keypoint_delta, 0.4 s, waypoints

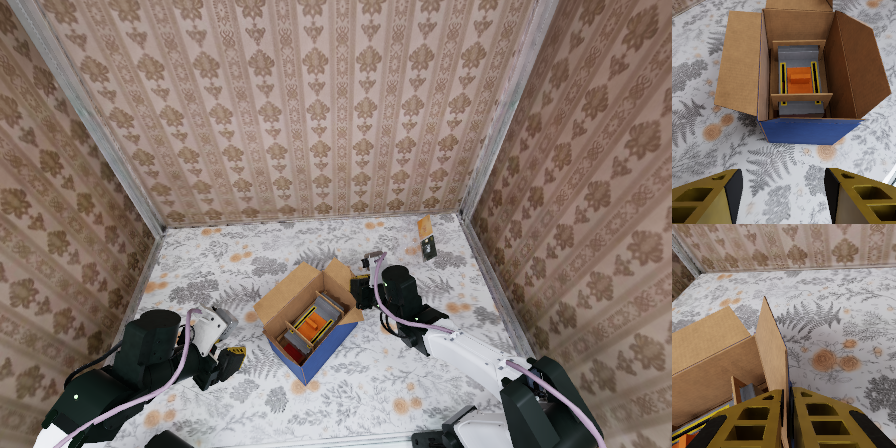R 46 711 446, -55 43 72, 83 31 46, 5. L -219 635 253, 49 66 56, 75 0 -66, 49. Camera 896, -1 74 67, 100 1 0

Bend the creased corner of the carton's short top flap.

R470490485568526529566514517 L500498502503503494496503500
